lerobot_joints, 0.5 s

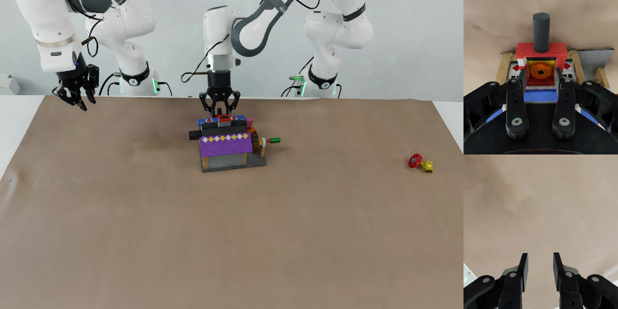R joints 24 -24 -21 -129 -10 108 -51, 441 -414 252, 0 -1 -100, 86 -51 1, 32. L joints -28 2 -35 -131 41 139 86, 347 -38 96, 45 4 -89, -9 100 0, 41. Camera 1073 -34 853, -60 3 -80, 2 100 3
{"right_j1.pos": 23.6, "right_j2.pos": -23.7, "right_j3.pos": -21.4, "right_j4.pos": -129.1, "right_j5.pos": -10.2, "right_j6.pos": 107.5, "right_j7.pos": -51.0, "right_grip.pos": 36, "left_j1.pos": -28.3, "left_j2.pos": 1.8, "left_j3.pos": -34.9, "left_j4.pos": -131.1, "left_j5.pos": 40.9, "left_j6.pos": 138.9, "left_j7.pos": 85.5, "left_grip.pos": 47}

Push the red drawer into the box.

{"right_j1.pos": 23.6, "right_j2.pos": -23.7, "right_j3.pos": -21.4, "right_j4.pos": -129.1, "right_j5.pos": -10.1, "right_j6.pos": 107.5, "right_j7.pos": -51.0, "right_grip.pos": 35, "left_j1.pos": -30.1, "left_j2.pos": -2.6, "left_j3.pos": -35.8, "left_j4.pos": -132.4, "left_j5.pos": 36.0, "left_j6.pos": 136.9, "left_j7.pos": 87.3, "left_grip.pos": 46}
